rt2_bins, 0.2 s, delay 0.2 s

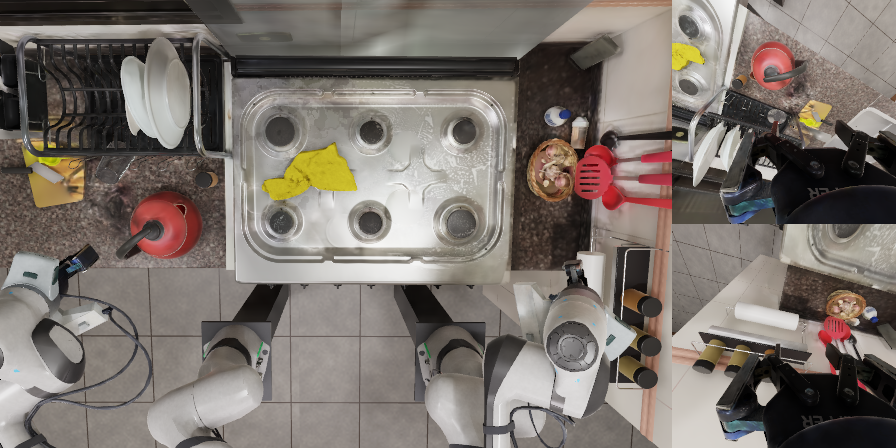R 264 -478 385, 4 -46 -89, 97 21 -7, 72. L 320 562 374, 22 12 -97, -47 88 0, 87. Camera 507 18 1372, -11 0 -99, 0 -100 0

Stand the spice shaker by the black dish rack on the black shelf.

0 133 150 123 131 129 137 46 128 128 128 128 128 128 0
